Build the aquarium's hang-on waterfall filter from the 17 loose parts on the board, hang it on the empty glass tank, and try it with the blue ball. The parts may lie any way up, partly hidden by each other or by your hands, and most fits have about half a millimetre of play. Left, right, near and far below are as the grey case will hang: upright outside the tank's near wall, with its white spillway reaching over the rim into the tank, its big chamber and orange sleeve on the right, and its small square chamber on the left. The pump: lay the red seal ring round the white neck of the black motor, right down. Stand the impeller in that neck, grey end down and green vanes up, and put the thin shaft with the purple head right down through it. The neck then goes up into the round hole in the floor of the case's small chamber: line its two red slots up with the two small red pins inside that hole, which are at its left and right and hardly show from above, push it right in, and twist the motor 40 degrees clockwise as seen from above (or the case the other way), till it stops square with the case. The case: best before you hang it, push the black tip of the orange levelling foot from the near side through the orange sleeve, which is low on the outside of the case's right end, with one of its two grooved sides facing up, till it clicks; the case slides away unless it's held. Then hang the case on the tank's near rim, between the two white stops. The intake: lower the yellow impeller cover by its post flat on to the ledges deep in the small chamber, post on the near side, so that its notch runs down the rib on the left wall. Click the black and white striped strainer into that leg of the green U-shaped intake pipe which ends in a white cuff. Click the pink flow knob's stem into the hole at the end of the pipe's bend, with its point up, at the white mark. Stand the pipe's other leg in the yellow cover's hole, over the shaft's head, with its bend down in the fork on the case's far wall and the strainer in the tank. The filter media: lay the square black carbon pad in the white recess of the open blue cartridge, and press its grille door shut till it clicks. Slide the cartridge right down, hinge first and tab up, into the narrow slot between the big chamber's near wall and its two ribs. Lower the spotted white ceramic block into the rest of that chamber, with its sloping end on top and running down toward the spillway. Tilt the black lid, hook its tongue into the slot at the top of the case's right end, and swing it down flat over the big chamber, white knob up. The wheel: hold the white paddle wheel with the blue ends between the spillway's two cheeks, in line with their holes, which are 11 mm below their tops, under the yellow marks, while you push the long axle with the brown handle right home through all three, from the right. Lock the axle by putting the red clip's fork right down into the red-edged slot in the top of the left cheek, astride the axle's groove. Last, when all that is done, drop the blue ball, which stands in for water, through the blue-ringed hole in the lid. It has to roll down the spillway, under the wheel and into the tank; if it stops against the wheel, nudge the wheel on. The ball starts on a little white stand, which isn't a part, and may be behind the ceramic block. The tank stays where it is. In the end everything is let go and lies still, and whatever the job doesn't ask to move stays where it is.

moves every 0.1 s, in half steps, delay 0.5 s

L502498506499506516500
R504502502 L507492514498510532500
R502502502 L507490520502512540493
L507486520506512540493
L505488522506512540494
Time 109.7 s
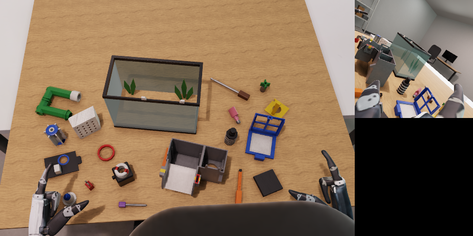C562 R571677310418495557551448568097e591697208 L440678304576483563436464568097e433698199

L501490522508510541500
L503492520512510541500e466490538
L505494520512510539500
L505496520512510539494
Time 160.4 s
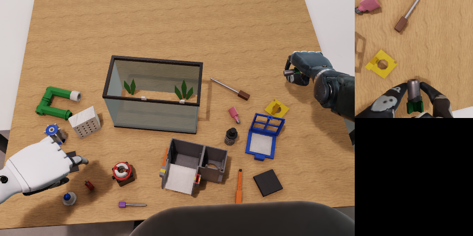C562 R575686384487596525497474597016e597610303 L447663307522594525573467559046e378609236

R499436486518486493490 L527494510483494491500
R499434484518486493490 L529494512485494491500
R491430477523480489490e536474462 L531494510477490487500
R493438482518486493490e534482466 L527494510481494489500
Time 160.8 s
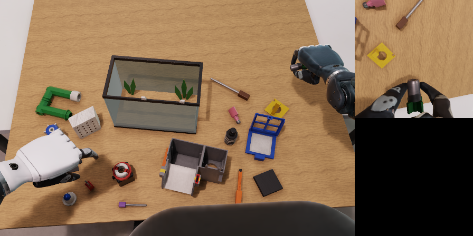C562 R575675381489593535484464592016e602603299 L452662309529595514567470568044e379611242

R497440480518488495490 L527494510483494491494
R490438473521484491490 L529494512477490489494
R485442477518486493490 L527496510483494489500e510514531
R479438477520484493490 L527494510483494489500e510514531
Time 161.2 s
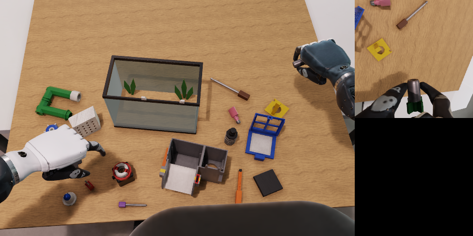C562 R573665376490589545468454583016e606596294 L457662310536593502559476577041e380612248

R474436468523482491490 L532498508475490486500
R478444473518486493490e524488471 L526500508479492491500
R474444472520484493490e524492471 L528500508481494491500
R472450466521484491490 L530496508477492489500
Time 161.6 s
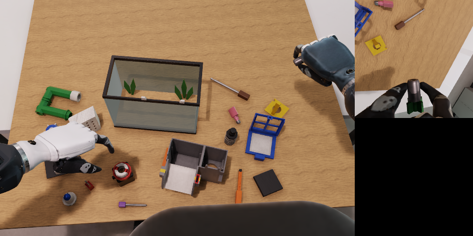C562 R570655371489584554456448573016e610592289 L462661312544589491553483583035e382613254

R476458468516486493490 L528498506479492489500
R464454468518484493490 L528496508481492489500e516488527
R458454463521482491490 L529496510479492489500e518482529
R458460465518482493490e515500483 L527494512483494491500
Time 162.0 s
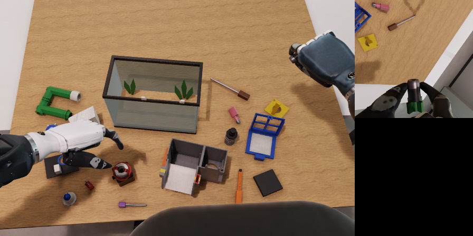C562 R563645366486577563443442559016e613588284 L467660313552583481546492588035e384615260

R456460465518484493490e525514483 L527492512483492489500
R460472464518486493490 L527496510481490489500
R468488462514490493490e565620488 L527498510481492489500e519484525
R482520463508494494490 L527498510479492489500e520478527
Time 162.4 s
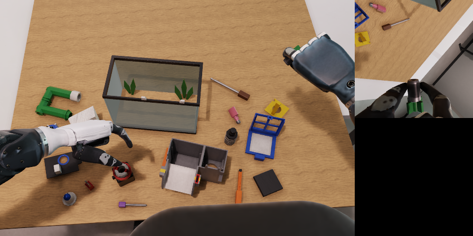C562 R557639359483570569433440545016e615587281 L473660314560574471540503592035e387615265

R484548461502494492490 L527494512481492491500
R464530460504488492490 L529492512483492491500
R452518459508486493490 L527496510481492491500
R442510458513484491490 L527498510481492489500e521484523
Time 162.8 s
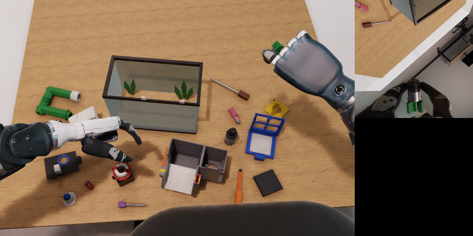C562 R542625351474558578423439520016e620592279 L478659316568565465535513593035e390615269

R437514454510482493490 L527498510481492489500e523478523
R458514469506488494490 L518498507490496495500
R456512469508488496490 L510496507
R448516467512488495490e476552533 L504496502
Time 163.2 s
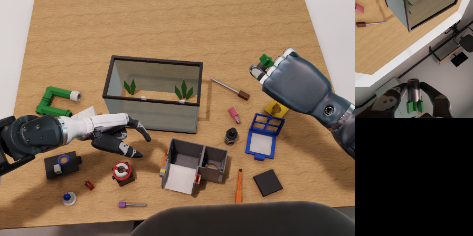C562 R536627344472552580419442509016e624607280 L483658317575554461531525592035e393612274

R435524456510484495490e468556538 Le510470505
R454528467502488496490 Le512464505
R456530469502488496490
R450530467510488495490 L502496504
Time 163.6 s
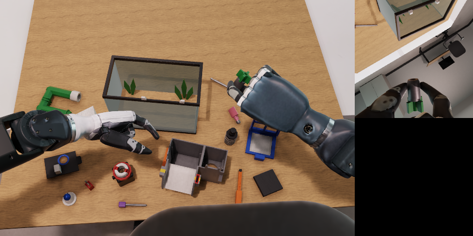C562 R526628337467547582415447496016e621613285 L487658319579545459528532590035e396610277

R440538458508486493490e458576532 L502498502
R456526469504488496490e469578520 Le510480503
R460546471500490498490 Le512476505
R459560475502492496490
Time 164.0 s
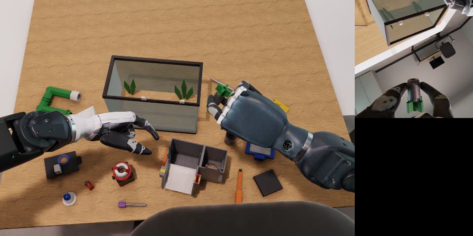C562 R517631331462542582414450486016e616621291 L487658318580545459528532590035e398607277

R450560467504488496490e457588509 L504494502
R465540478502492498490e470580500
R473552480498496500490
R475564484502496498490
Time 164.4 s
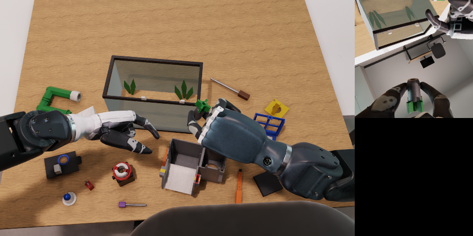C562 R508635325458537583414455476016e610631296 L487658319580544459528532590035e398605278

R471572480500494496490e475586478 Le508484502
R479552487e481576477 Le510482503
R483546487498496502490
R485542489
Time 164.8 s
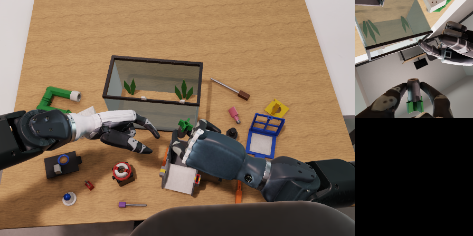C562 R501644320453534582415459468016e604646296 L487657319579545459529532590035e399603278

R487540491500498498490
R489530491
R490522493e491532485
R492518496502498500490e493530486
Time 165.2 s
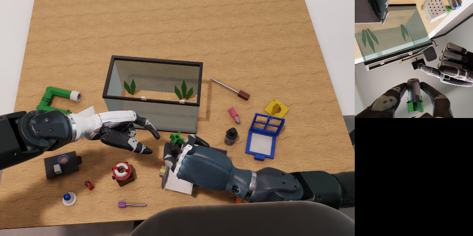C562 R497654317452533581415461465016e601656294 L487658319580545459528532590035e400601278

R494518496
R496516498
R494514498 Le506490502
R494514498502498498490 Le506488502
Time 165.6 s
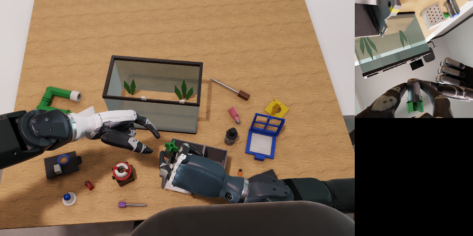C562 R494661316451533580415463463016e599662292 L487657319580545459528532590035e400601278

R496508500
hold
hold
hold
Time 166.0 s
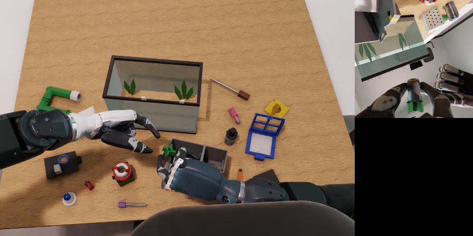C562 R493663315450533580415462463016e598666290 L487657319580544459528532590035e400601278

hold
hold
hold
hold
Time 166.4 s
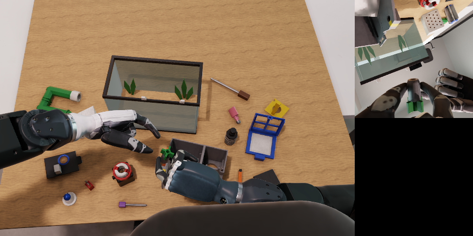C562 R493665315450533580415463462016e597666290 L487657319580545459528532590035e401599279

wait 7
L512506495498500500500
L523510489496500498500
L525514483
L519514485496500500500
L517512489
L515510489
L513510489
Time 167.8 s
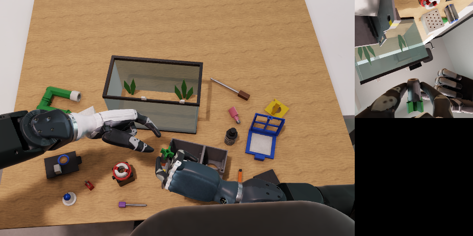C562 R493665315450532580415463461016e597666290 L488657319580544460528531591035e402599279

L513510491
L513512491
L513510487
L509506491
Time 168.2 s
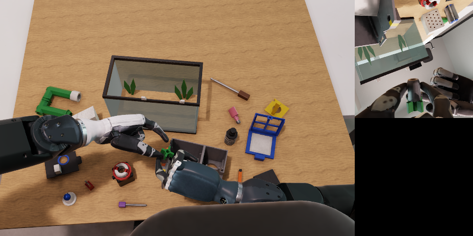C562 R493665315450532580415463461016e597666290 L492659317581543460528532590035e403600281

L502504496
hold
hold
L500502498498502500468
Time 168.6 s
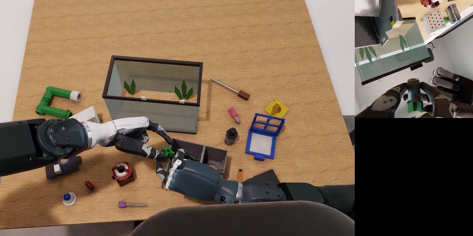C562 R493666315450533580415464462016e598667290 L494661316581544460527532591035e404601282

L500502498498502500468
L500502500500500500479
L498502500500500500479
L500502498498500500479
hold
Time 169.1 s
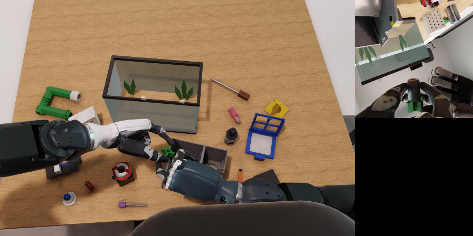C562 R493666315450533580415464462016e598667290 L495661315580543459528533590030e405601283

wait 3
R500500498500500502525
R500500498500500502525
R498500498500500500516
R502506504498502498505
R502504506
R504504506
R504504506
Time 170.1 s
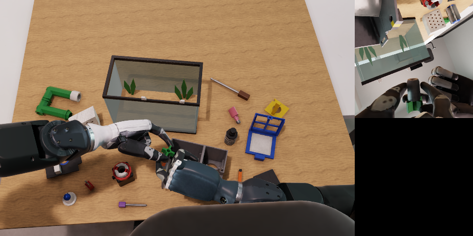C562 R493665315450532580415464462024e597667290 L495661315581543459528534590026e405601283

R504504506
R504504506
R504506506
R504504506
R502504504
R502504504
R504502504
R502502504
R502504504
R502504504
R502502504
R502502504
R502502504
R502504504
R502504504
R502502504
R502502504
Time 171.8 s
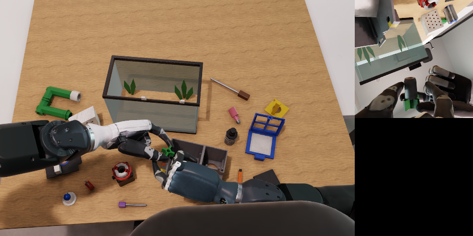C562 R492665314449532580415463461031e598667289 L495661315581543459528534590026e405602283

R502502504
R502502502
R502502502
R502502504
R502504504
R502504504
R502502504
R502502504
R513498489
R521492477
R522490475
R517498489
R515500491
R515500491
R513500489
R513500491
R513500491
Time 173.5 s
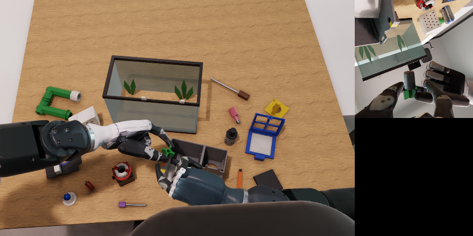C562 R494663310449532579416462461031e599667289 L495661315581543459528534590026e405602283

R510500493
R510500493
R508502496
R506504502
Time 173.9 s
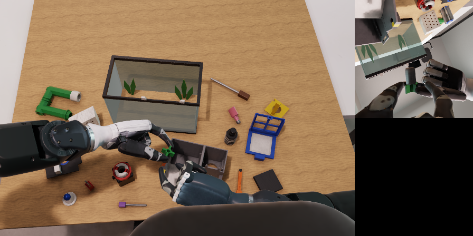C562 R496662308449532580416462461031e601666288 L495661315581543459528534590026e405602283

R504506504
R504506504
R504504504
R504504504
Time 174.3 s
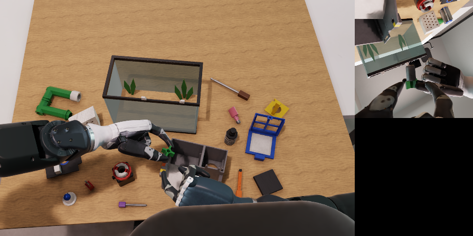C562 R498661305449532580416462461031e602666287 L495661315581543459528534590026e405602283

R504504504
R502504504
R502504502
R502504502
R502504504
R502504504
R502504504
R502504502
R502504502
R502504502
R502504502
R502504504
R502504504
R502504502
R502504502
R502504504
R502504504
R502504502
R502504502
R502504502
R502504502
R502504502
R502504504
R502504504
R532504506492504502507 L480514505506500492490
R562504510482508503507 L459526508513498485490
R581506515478512503505 L445540507509494483490
R561508514486510499500 L458536501503494490490
R563510514486510499507e555486453 L460536502505496490490
R571508512480508501507e562482442 L456534503509498485490
R583516513476510501500 L448544505509496485490e460578462
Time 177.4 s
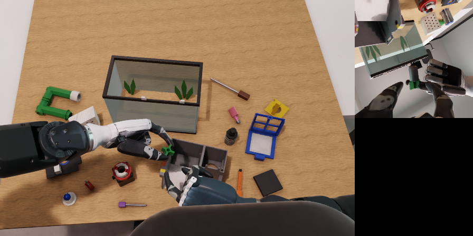C562 R501662306449535579416460463034e605665285 L494661316582542460531528591026e403604282

R563520512484510497500 L460538502505494490490e466568466
R565516514486512497506 L462536500503494486490
R573510512480510501506 L458536499507498484490
R587512519478512499500 L452546503509496485490
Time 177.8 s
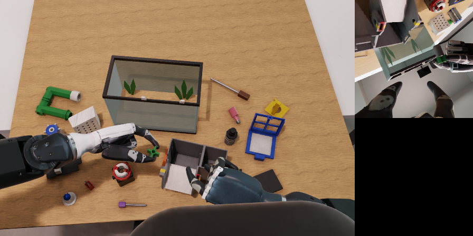C562 R512661308452544576416453473037e616661278 L486667317586536464531518593026e397612278

R569512520486512495500e539468450 L464538500505496490490e482568465
R569512518486512495506e533470448 L462538498503496488490
R572520506476510501506 L456540499507498484490
R587520511476512499500 L448552501507494482490
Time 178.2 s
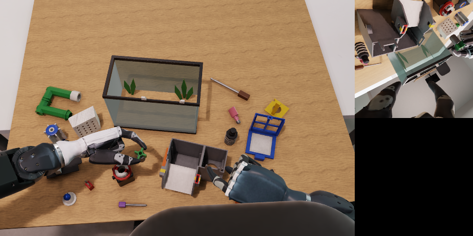C562 R523663308453553571416449482041e626655269 L479672318590530468531509595026e392624273

R565514512486510495500 L464546494501494486490
R565512512484510495500 L479548491497494490490
R572510508478508501500 L488548493500498494490
R583508515480510499500 L490544499502498494490
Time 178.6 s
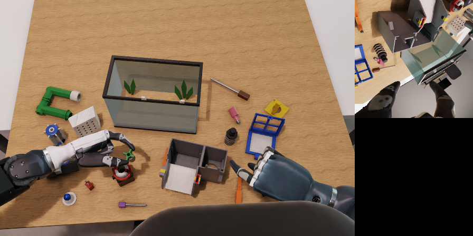C562 R536663310456561566416446494044e634647261 L471676320592525470532499595026e389638266

R565510512486510495500 L494536496498498494490
R556508509488508495500 L498518496
R548506507488506499500 L500508496e515532485
R548506509490506497500 Le515532485
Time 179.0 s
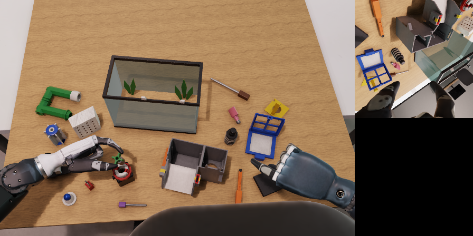C562 R547665312457569559417444505044e639638253 L465684320594520472530493595026e390656257

R540504506490506497500
R532502506492506500500 L502504496
R526502504494504500500 L502504496
R522504503 Le515526489
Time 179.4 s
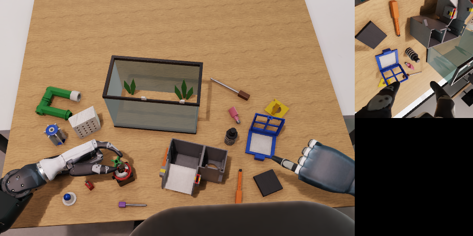C562 R558666313459575552418445515044e641629248 L464689320595517473529492595026e394666253

R520502503496502500500 Le519532487
R520502503494502500500
R520502503494504500500 L502502496
R516502503
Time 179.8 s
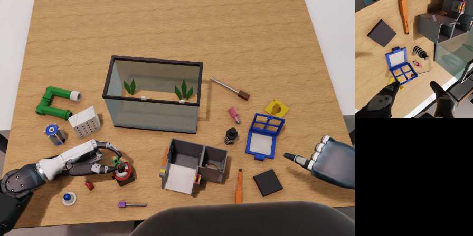C562 R564667314461578549418446520044e642625246 L463689320595517473528492596026e396669251

R508500502 Le512518495
R506502500 Le512518495
R504500500
L502504498
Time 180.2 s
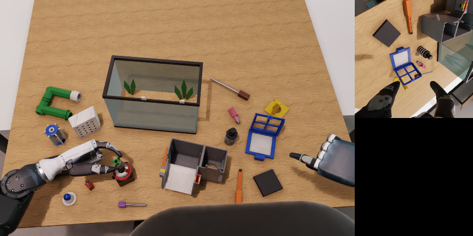C562 R567667314461579547419447523044e642623245 L464689320595517473528492596026e398673250

hold
hold
hold
hold
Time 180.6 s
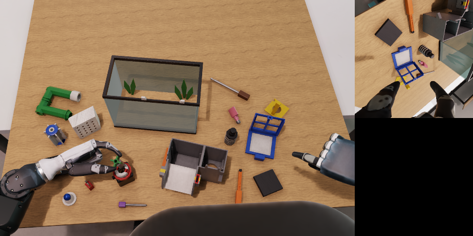C562 R568667315462580547419447524044e642623245 L463689320595517473528492596026e399675249

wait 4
L498506500500500502490
L498512500498500504490
L498514500496500506490
L498514502496500506490e512514499
L498508500e514518497
L500506500
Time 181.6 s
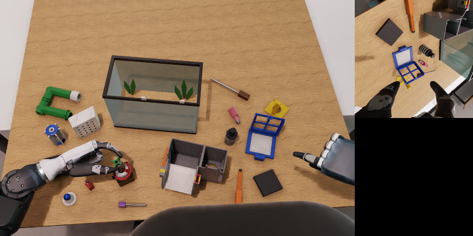C562 R569667315462580546419447524044e642622245 L464689320595517473529492595026e399675249

L500504498
L500504498
L500506498
L500504498
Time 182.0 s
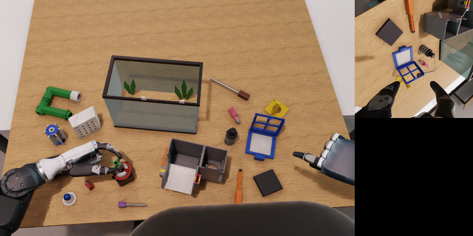C562 R569667315462580546419447524045e642622245 L463691320594520473529495596026e400676249

L500504498
L500504498
L500504498
L500504498
L500504498
L500504498
L500504500
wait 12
L498502498
L498500498
L498500498498500504490
L498498498
L500500500500500500490
L500500500
hold
hold
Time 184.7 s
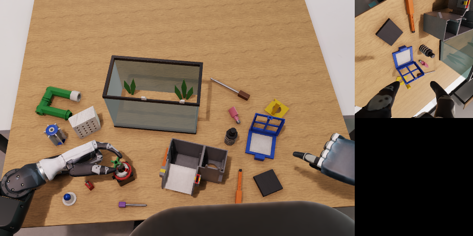C562 R569667315462580546419447524045e642622245 L463691320594520473529495596026e401677249

hold
hold
hold
hold
